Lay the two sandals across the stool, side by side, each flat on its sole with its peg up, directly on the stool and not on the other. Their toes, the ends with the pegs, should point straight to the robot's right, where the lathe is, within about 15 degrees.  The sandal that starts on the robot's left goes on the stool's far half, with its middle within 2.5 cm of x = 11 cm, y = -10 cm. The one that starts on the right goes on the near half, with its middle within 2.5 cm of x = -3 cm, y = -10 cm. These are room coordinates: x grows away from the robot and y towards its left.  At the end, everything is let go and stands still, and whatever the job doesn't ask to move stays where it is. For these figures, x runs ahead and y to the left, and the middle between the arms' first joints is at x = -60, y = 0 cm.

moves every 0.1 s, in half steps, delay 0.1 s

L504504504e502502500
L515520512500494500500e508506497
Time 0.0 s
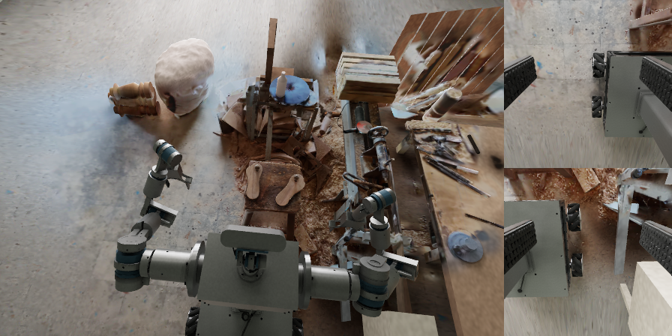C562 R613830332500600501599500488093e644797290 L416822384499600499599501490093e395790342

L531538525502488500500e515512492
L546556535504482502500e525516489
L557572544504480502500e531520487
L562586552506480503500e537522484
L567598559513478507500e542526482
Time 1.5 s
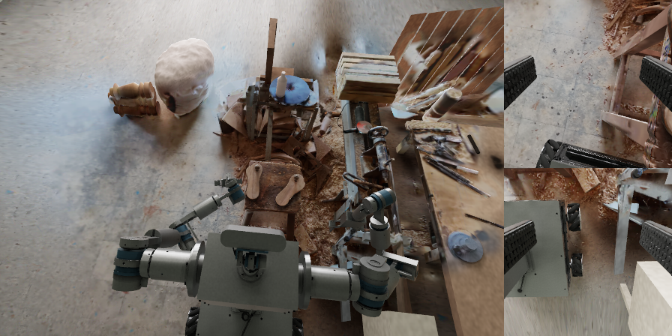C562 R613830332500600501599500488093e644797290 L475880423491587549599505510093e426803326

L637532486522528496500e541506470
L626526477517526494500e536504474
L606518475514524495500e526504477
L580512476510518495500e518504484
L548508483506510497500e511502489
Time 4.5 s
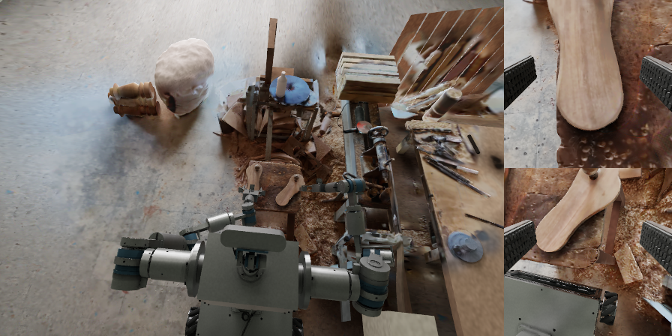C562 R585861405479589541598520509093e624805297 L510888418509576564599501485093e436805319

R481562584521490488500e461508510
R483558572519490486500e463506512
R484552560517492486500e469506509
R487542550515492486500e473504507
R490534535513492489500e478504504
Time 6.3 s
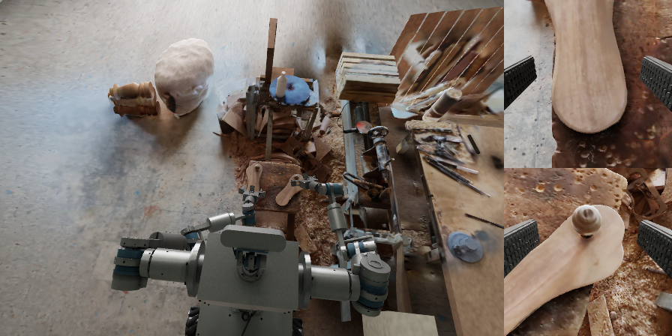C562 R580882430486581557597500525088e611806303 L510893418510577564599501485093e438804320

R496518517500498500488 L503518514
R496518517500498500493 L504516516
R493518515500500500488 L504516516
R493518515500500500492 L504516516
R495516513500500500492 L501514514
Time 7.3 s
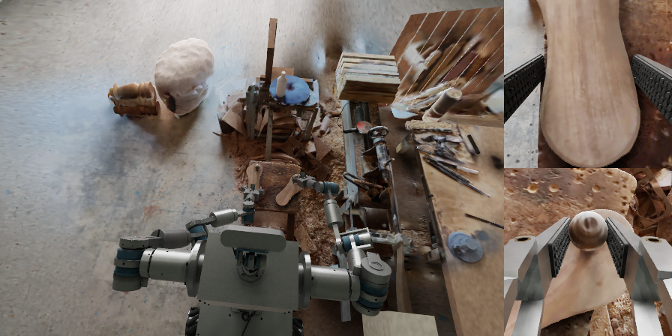C562 R578890436485581556597500526033e606803309 L512899424510576564599499485080e444798325

R500500500500500500468 L500500500500502500460
R500500500500500500468 L500500500500500500460
R500496500500502500490 L500496500500510500490
R500492500500506500490 L500492500500522500490
R498490498500508500490 L494492501500530500490
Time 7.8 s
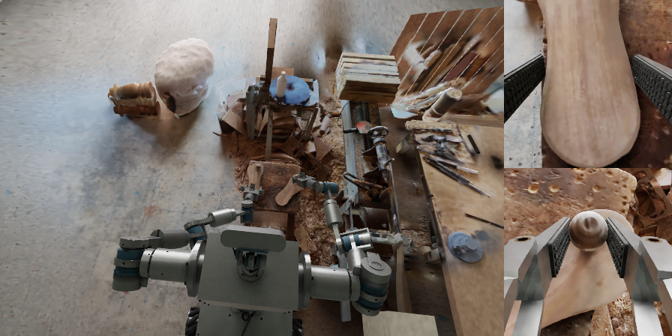C562 R578889436485581556597500525033e606803309 L512898425514576563598500479080e440799326

R498488496500508500490 L496490500500536500490
R495484494500508500490 L494486501500536498490
R493482491500508500490 L492482501500536498490
R491478487500508500490 L490478505500536498490
R491476487500510500490 L488476505500534500490e442492522
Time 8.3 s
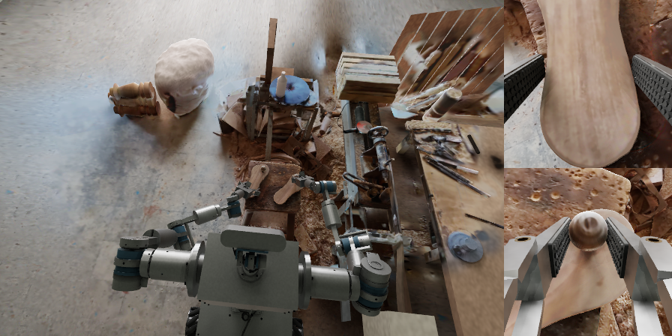C562 R577885434490581557599500517033e605804307 L511896424534577555585500448080e421803329

R488474485502510500490 L489472507500536500490e448488524
R486474481502508500490 L488472505498534498490
R484474480500508500490 L485470508498534498490
R484474482500508500490 L485470508500536498490
R486476481500508498490 L485470510500534498490e470456541
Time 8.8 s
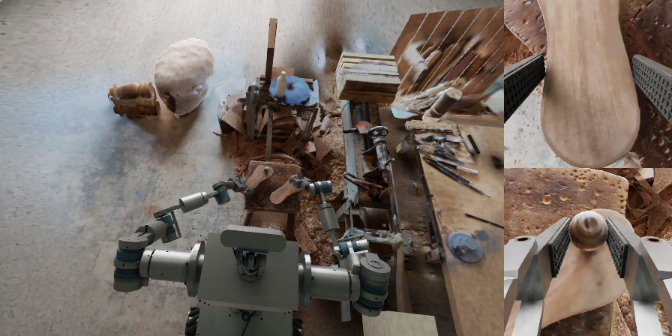C562 R573879429495581558600501508033e604807303 L508889425550577540562500421080e407796339

R488478481500508498490 L485472510500534498490e487464531
R491488489 L494484503498518496490
R496496498 L500492504
hold
hold
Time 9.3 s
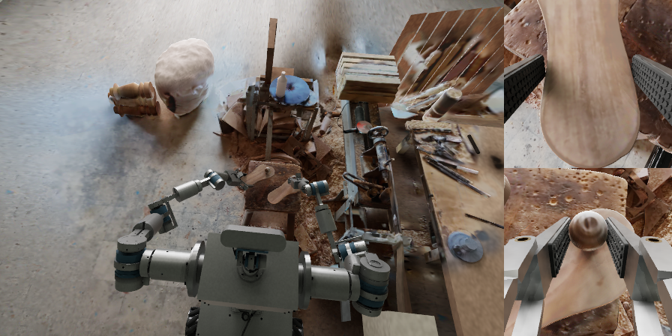C562 R571875427498581558600500504033e602808301 L506884426557576530546500411080e403788346

hold
hold
hold
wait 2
R495504492500508500490
R490506485500514500490
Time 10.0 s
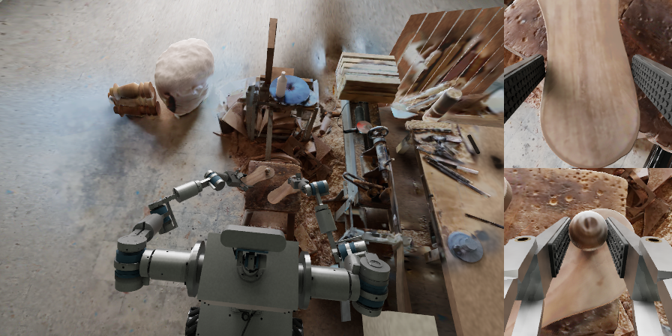C562 R571875427499581558600500502033e601808301 L506885426557577529546500411080e403789346

R484508482500518500490
R486510481500522500490
R484512480500526500490
R484512480500528500490
R482512480500530500490
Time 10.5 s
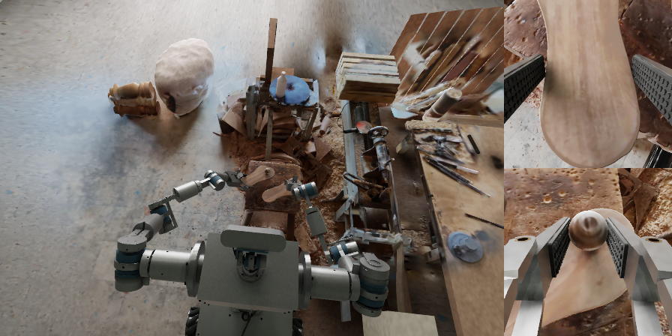C562 R569877422511581558598501481033e592809300 L506885426557577529546500411080e403789346

R484512482500532498490
R484512482498532498490
R484512482500532500490
R484512484500530500490
R484514486500528498490
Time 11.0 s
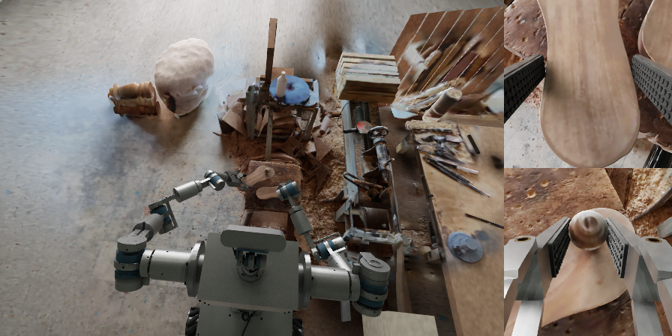C562 R565881416528582551587501451033e578805302 L506885426557577529546500411080e403789346

R487516487500526498490
R487518487500524500490e469468533
R489518489500518500490e479470530
R491518495500514498490
R494518497500508500490
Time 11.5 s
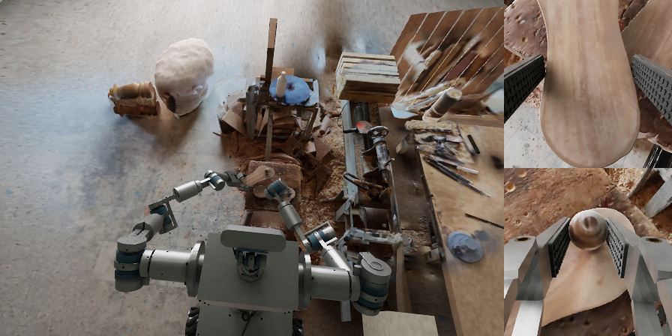C562 R563887412539582543574500433033e569798309 L506885426557577529546500411080e403789346

R494512501
R500508500500500500528
R500504500500500500528
R500500500500498500525
R500500500500498500508
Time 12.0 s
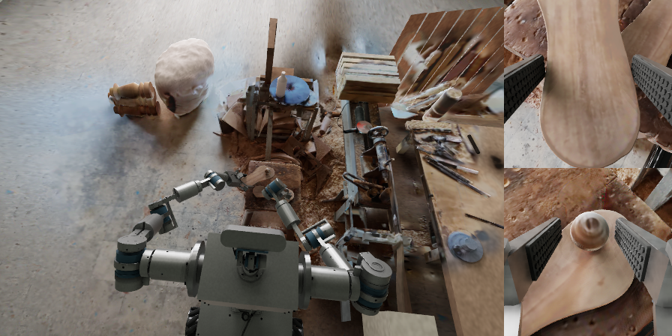C562 R561889413539582543573501432058e567796311 L506885426557577529546500411080e403789346

hold
hold
hold
R486482499500494498507
R472462499500486498507
R467460508502474500509e534530478
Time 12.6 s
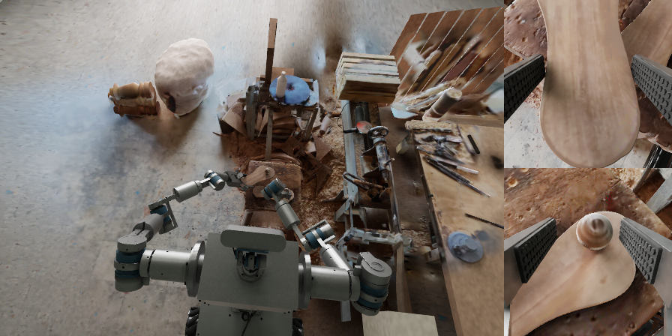C562 R559886413538581544576500434063e568797309 L506885426557577529546500411080e403789346

R467466513502468502506e548534479
R475474515502466500500
R475476515504464500500
R477478514504464500500
R478480516502466500500
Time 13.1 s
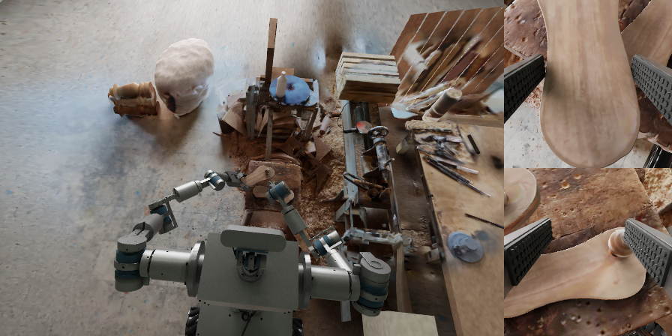C562 R551877417523580556592501461069e577804304 L506885426557577529546500411080e403789346

R478480516502466500500
R478480518502466502500e553508503
R478480518502464502500e553504507
R480478520504464500500
R478480518504466500500
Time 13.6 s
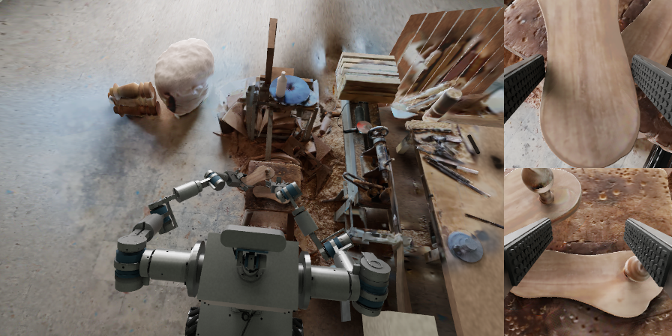C562 R544872421503579562600501494069e589807304 L506885426557577529546500411080e403789346

R476478521502466500500
R474476523502464500500
R472474525502466502500
R472474525502472502500
R471474527502474500500
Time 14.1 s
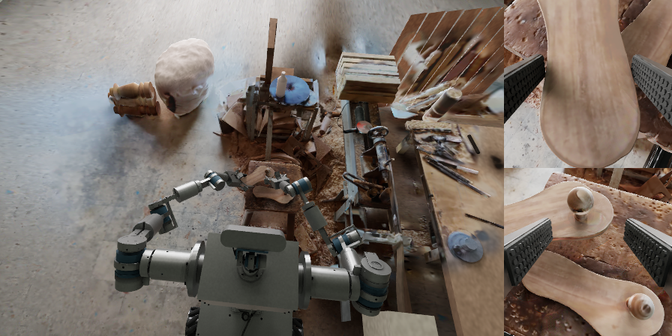C562 R536865428481577561596501529069e598804308 L506885426557577529546500411080e403789346

R484484516502486500500
R496494504
hold
hold
hold
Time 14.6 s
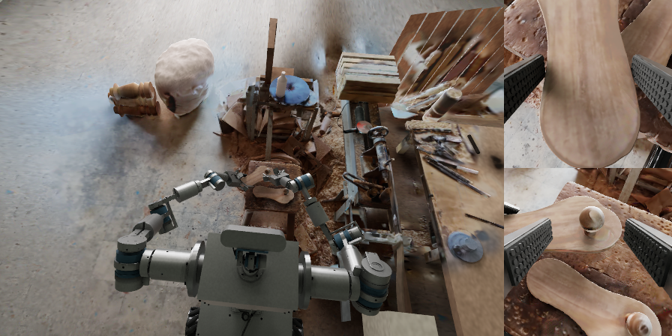C562 R534863430477577560594501535069e599802311 L506885426557577529546500411080e402789345

hold
L501490492
L502480484
L503468474
L503462470e484534465
L507462469e496542458
L509468469
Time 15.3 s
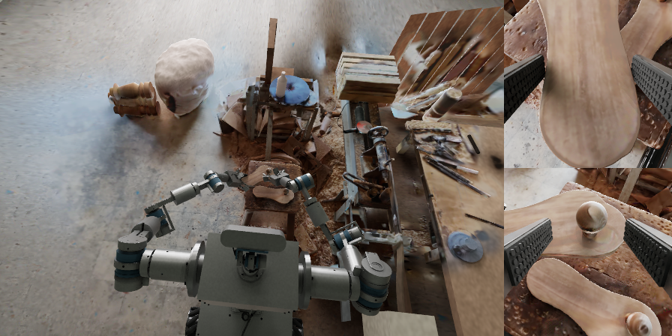C562 R534863430477577560594501535069e599802311 L507877421557576530546500411080e398792342

L507476475
L505480485
L501490492e508516485
Le511514487
hold
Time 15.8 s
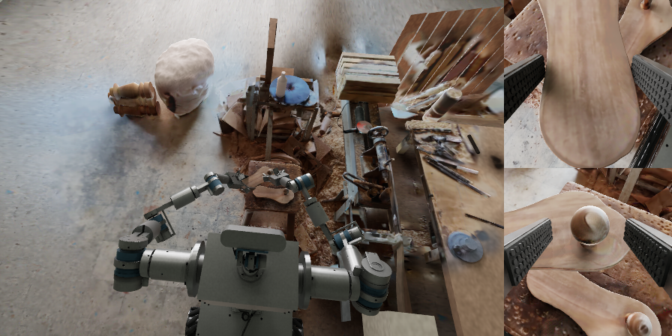C562 R534863430477577560594501535069e599802311 L508872416557577530546500411080e398796338

hold
hold
R500500500500500500460
R500498500500500500460
R500500500500500500460
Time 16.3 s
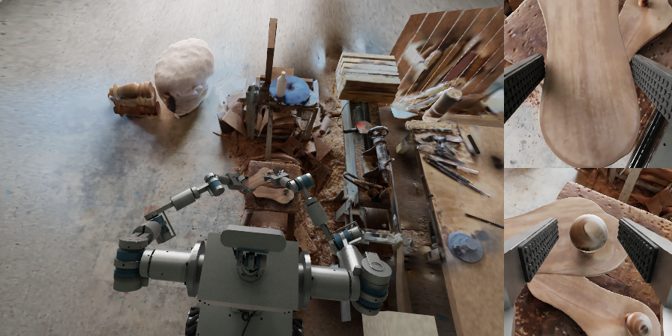C562 R534863430477577560594501535048e599802311 L508873415557577529546500411080e398797337

R500500500500500500462
R500500500498500500467
R500500500500500500467
R500500500500500500467
hold
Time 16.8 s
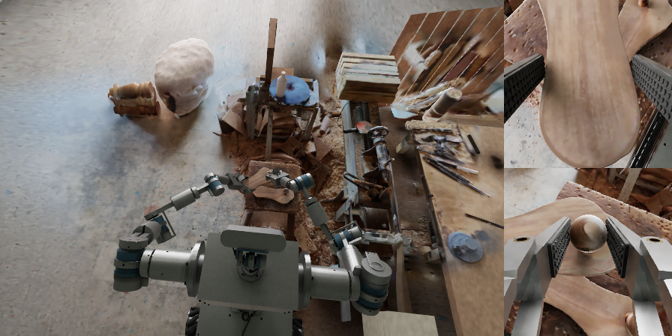C562 R534863430477577560594501535034e599802311 L508873415557577529546500411080e398797337

hold
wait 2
L500502500500500500515
L500502500500500500515
L500500500500500500514
L498500500500500500506
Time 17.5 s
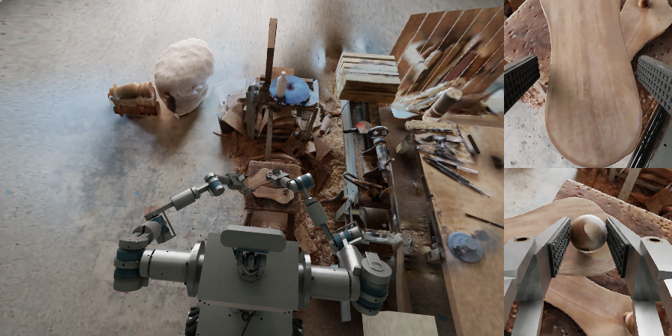C562 R535864429478577560594500535034e599802311 L508873415557576529546500411092e398797337

hold
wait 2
R508504503500502500490 L496496498
R517506506500506500490 L492490497
R521508508500508500490 L489488495
R523510510500508500490 L489488495e497510488
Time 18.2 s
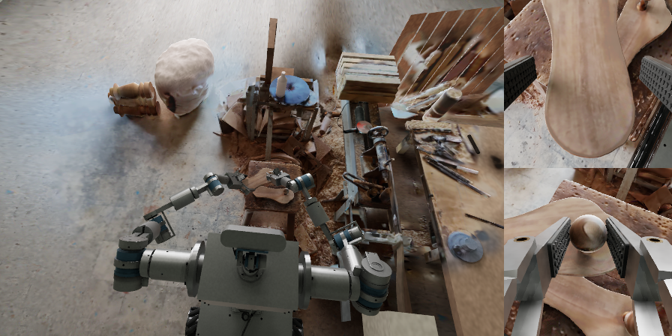C562 R537865430479577560595500532034e599802311 L508870415558576530546500411093e397797337

R525510509500510500490 L489488495e499510486
R525510509500512498490 L489490493
R525512507500512498490 L489490495
R523510508500512500490 L487490495
R523510510500512500490 L487490495
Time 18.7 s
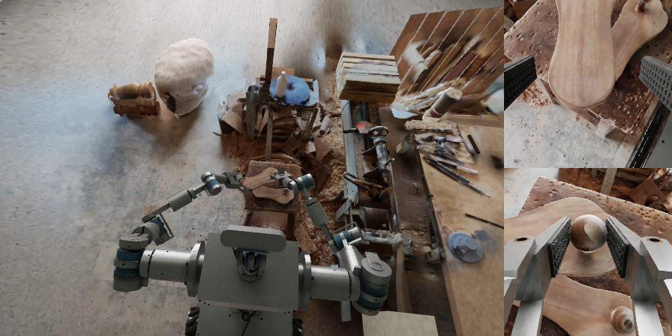C562 R544868432486578562597500522034e598803311 L505867414558576530545500411093e395798335

R523512510500514498490 L487490495
R523512508500514498490 L487490495
R521512508502514498490 L487490493
R523512510502514500490 L487492493
R523512508500514500490 L485492495e493504493
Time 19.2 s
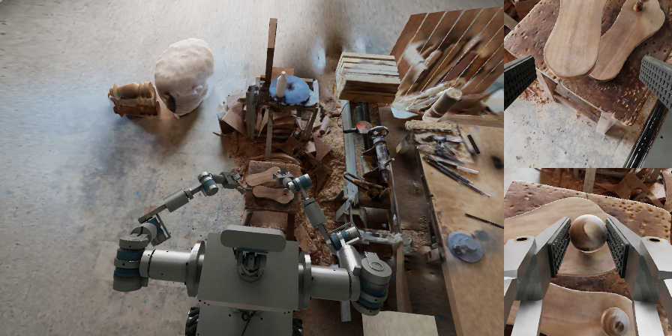C562 R550871435495577563600499509034e596802311 L502864413558576530545501411093e391798334

R521514508500514498490 L485492495
R519514508500514498490 L487492493
R519514508500514498490 L487492493
R521514508500514498490 L485492495
R519514508500514500490 L485492495
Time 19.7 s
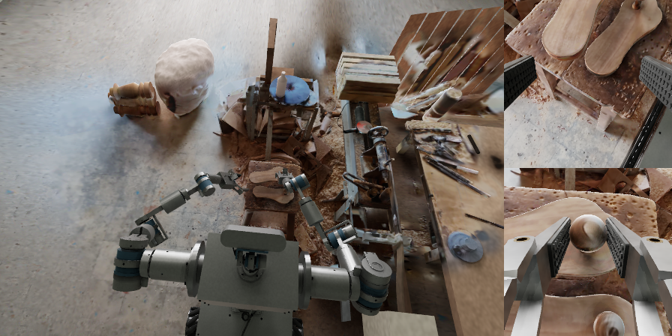C562 R556875436505577563600498495034e592801312 L499862412558576530545501411093e388798332

R519516508500514500490 L485492495
R519516508500512498490 L485494493
R517516508500510498490 L485494493
R515520507500510500490 L485494493
R513520507502510500490 L485494495
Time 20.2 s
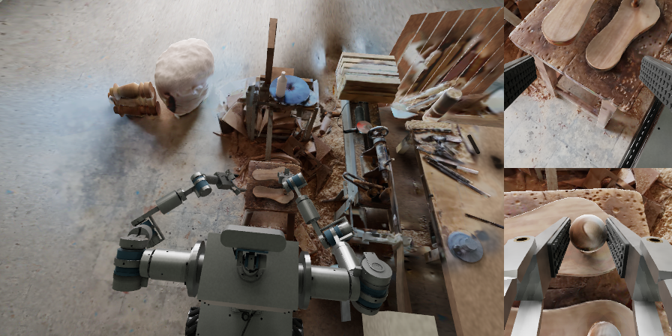C562 R561880438512578562599498483034e587799315 L495860410558576530545501411093e385798331

R513522505502508498490 L485494495
R511522505500508498490 L485494495
R508522503 L485496493
R504522504 L485496495
R504522502 L488496497
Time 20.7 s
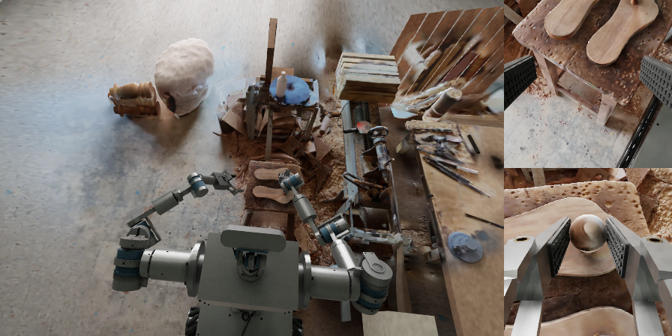C562 R564886440517577561597497477034e583797317 L491859409558576530545501411093e381797330

R500518502 L492496497
R498508502500500500527 L496500496
R500502500500500500527
R500500500500500500525
R500500500500500500507
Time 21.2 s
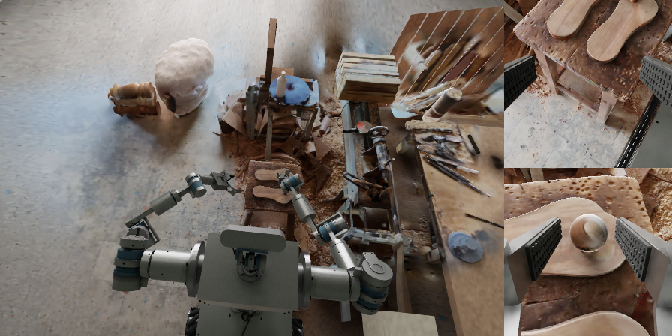C562 R564888440517577562597497477058e583796317 L490858408558576530545500411093e379797330

hold
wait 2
R499484488500500500506 L494488497
R496468476500500500506 L489478493
R498450462500500500510 L483464490
R501434454500500500507 L476452486
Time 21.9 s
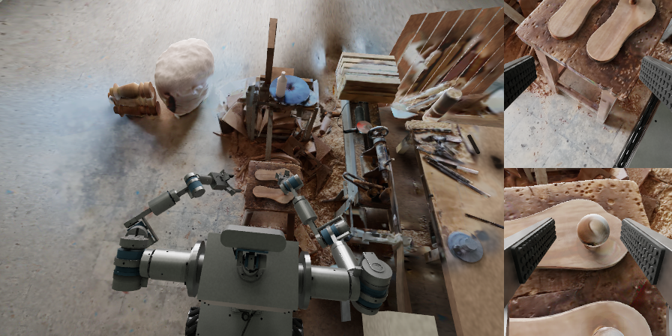C562 R562881436516577562597498477065e586800314 L488854407558576530546500411093e377796329

R505426453498502500510 L472448483
R508424457498502500507 L472446483
R509436467500500500510 L478456486
R509452473500500500507 L483466490
R507476485 L489482495
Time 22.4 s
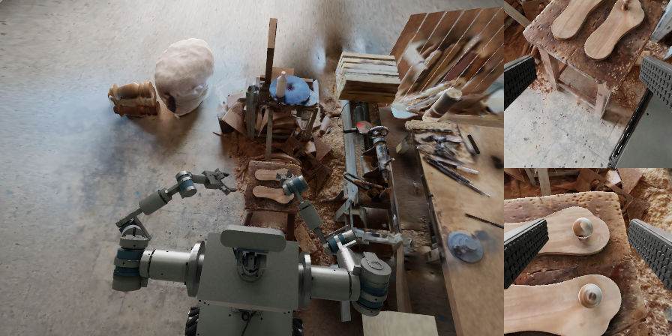C562 R564863426517577562597498477079e592804308 L482842402558576529546500411093e371793329

R502494496 L496496498
hold
hold
hold
hold
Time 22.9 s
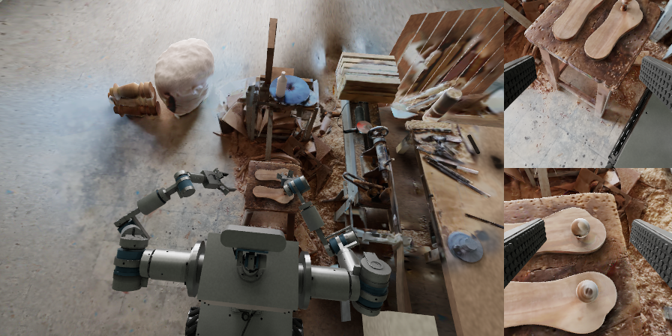C562 R564862426517577562597498477079e593805307 L482841402558576529545500411093e370792329

hold
hold
hold
hold
hold
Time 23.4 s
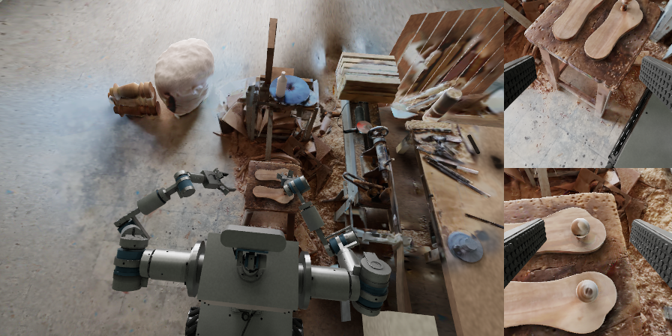C562 R564862426517577562597498477079e593805307 L482841402558576529545500411093e370792329

hold
hold
hold
hold
hold
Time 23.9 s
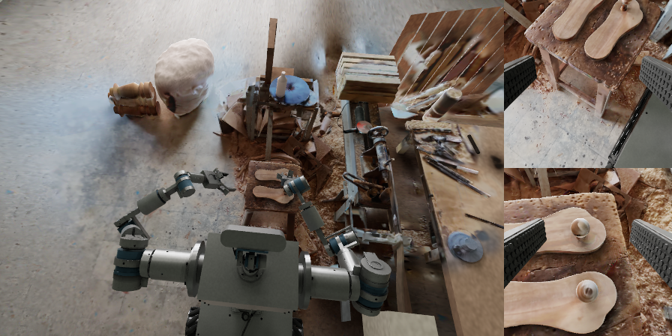C562 R564862426517577562597498477079e593805307 L482841402558576529545500411093e370792329

done
